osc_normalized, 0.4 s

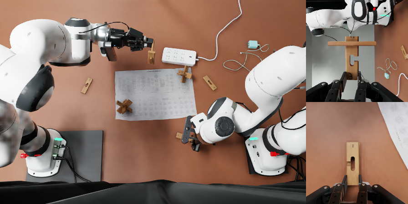R 16 -183 24, 4 13 -99, 96 -27 0, 27. L 375 28 312, -17 -99 0, 1 0 -100, 27. Camera -165 29 1102, 33 -1 -94, -1 -100 1

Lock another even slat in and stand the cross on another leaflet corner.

[-0.004, 0.010, 0.152, 0.002, 0.005, -0.002, 0.99, 0.000, 0.000, 0.000, 0.000, 0.000, 0.000, 1.00]
